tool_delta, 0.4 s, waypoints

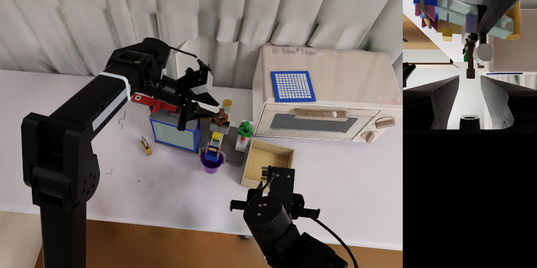R 153 632 216, 10 57 81, -99 0 12, 34. L 32 598 399, 87 49 -9, 10 1 100, 30. Camera 822, 0 87 48, 100 0 0

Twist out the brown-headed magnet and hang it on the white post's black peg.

R501500500500500500499 L500501519500500500500
